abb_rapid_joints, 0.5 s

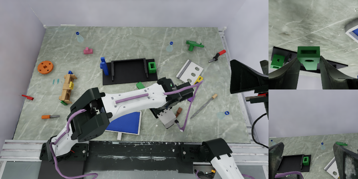R joints 14 23 54 -20 6 11, 193 -272 430, 97 12 21, 17 -96 -22, 90. L joints -67 131 109 -67 -12 79, 235 -74 63, 19 6 -98, -56 82 -6, 34. Camera 1 -1 720, 39 1 -92, 1 -100 0
T_ROB_R: MoveAbsJ [13.5,22.6,54.2,-20.0,5.7,11.4], vmax, fine, tool0;
T_ROB_R: g_MoveTo 90.0;
T_ROB_L: MoveAbsJ [-67.2,131.0,109.4,-67.3,-11.5,78.5], vmax, fine, tool0;
T_ROB_L: g_MoveTo 34.2;

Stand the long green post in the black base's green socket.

T_ROB_L: MoveAbsJ [-53.7,120.6,106.1,-45.8,11.7,56.1], vmax, fine, tool0;
T_ROB_L: g_MoveTo 0.0;
